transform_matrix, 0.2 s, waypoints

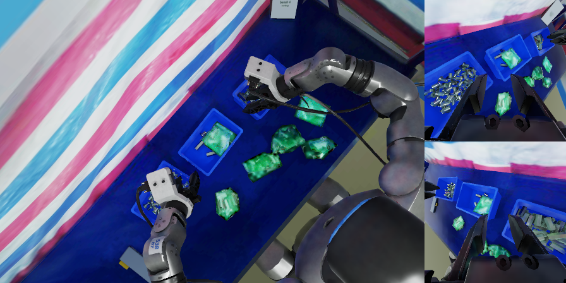R 316 -110 107, 35 57 -74, 40 -81 -43, 35. L 298 113 111, 34 -57 -74, -43 -80 42, 40. Camera 236 95 890, 10 -10 -99, -72 -70 0
right matrix: 0.845 0.399 0.355 0.316 0.144 -0.810 0.568 -0.110 0.514 -0.429 -0.742 0.107; gripper: 0.035
left matrix: 0.833 -0.432 0.344 0.298 -0.177 -0.799 -0.575 0.113 0.523 0.418 -0.742 0.111; gripper: 0.040

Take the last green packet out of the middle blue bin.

right matrix: 0.849 0.390 0.357 0.316 0.136 -0.814 0.565 -0.113 0.511 -0.431 -0.744 0.106; gripper: 0.036
left matrix: 0.807 -0.539 0.239 0.303 -0.348 -0.763 -0.544 0.088 0.476 0.356 -0.804 0.103; gripper: 0.070
